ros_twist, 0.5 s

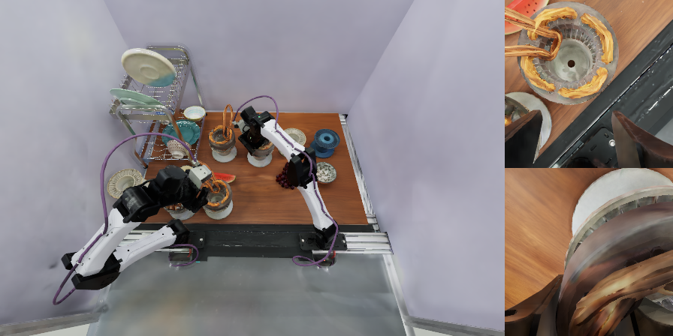R 414 -3 109, 21 22 -95, 72 -69 0, 37. L 113 190 254, 50 -50 -71, -71 -70 -1, 56. Camera -182 5 961, 50 0 -86, 1 -100 1

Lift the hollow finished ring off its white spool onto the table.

right_twist: {linear: {x: -0.047, y: -0.014, z: 0.041}, angular: {x: 0.01, y: 0.04, z: 0.03}}
right_gripper: {position: 0.000}
left_twist: {linear: {x: 0.000, y: 0.000, z: 0.000}, angular: {x: 0.00, y: 0.00, z: 0.00}}
left_gripper: {position: 0.057}
